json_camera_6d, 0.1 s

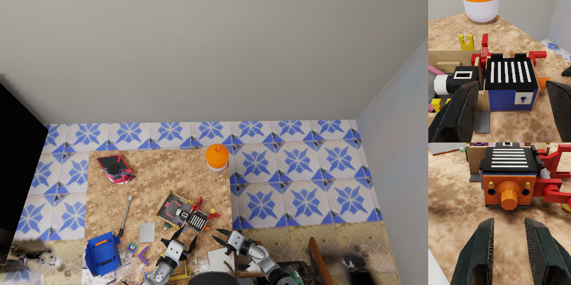R 9 336 1078, -86 -30 42, 47 -79 39, 22. L -86 318 1027, 48 -63 62, 86 46 -20, 50. Camera 1146, 2 -44 -90
{"right": {"position": [0.009, 0.336, 1.078], "rotation": [-0.209, -0.536, -0.818, 0.473, -0.787, 0.395], "gripper": 0.022}, "left": {"position": [-0.086, 0.318, 1.027], "rotation": [0.156, -0.628, -0.762, 0.865, 0.459, -0.202], "gripper": 0.050}}

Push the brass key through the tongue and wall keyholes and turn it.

{"right": {"position": [0.009, 0.336, 1.078], "rotation": [-0.209, -0.533, -0.820, 0.476, -0.788, 0.391], "gripper": 0.021}, "left": {"position": [-0.088, 0.304, 1.016], "rotation": [0.245, -0.564, -0.788, 0.754, 0.622, -0.211], "gripper": 0.038}}
